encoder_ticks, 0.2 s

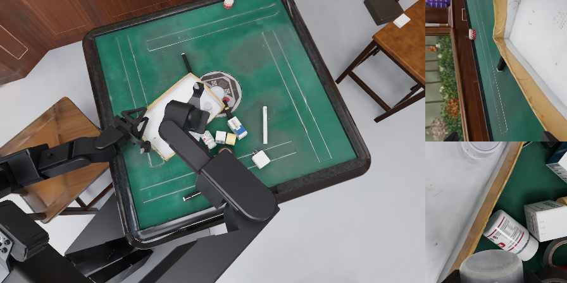R joints -70 11 93 -90 -67 -63 77, 475 -3 144, 26 -4 -96, 31 -94 12, 36. L joints 0 -26 -31 118 -50 -24 -45, 395 162 127, 95 0 -32, -32 -10 -94, 48. Camera 292 -211 926, 20 16 -97, 60 -80 -1
1250,2176,3104,1023,1285,1333,2921,36,2044,1755,1700,3396,1474,1779,1541,48

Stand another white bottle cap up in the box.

1251,2173,3109,1025,1290,1325,2919,30,2044,1755,1700,3396,1474,1779,1541,48
